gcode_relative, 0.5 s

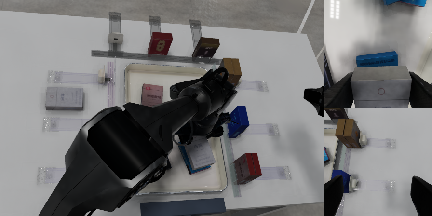R 275 -285 250, 63 5 -77, 6 -100 -2, 73. L 254 -47 61, -3 -12 -99, 20 -97 11, 55. Camera -8 199 719, 45 -23 -87, -9 -97 21

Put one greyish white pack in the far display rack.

T1 G91 G1 X0.0 Y0.0 Z0.0 A0.0 B0.0 C0.0 S71.3
T2 G91 G1 X29.2 Y-1.6 Z17.1 A-12.0 B-14.0 C-8.6 S49.0
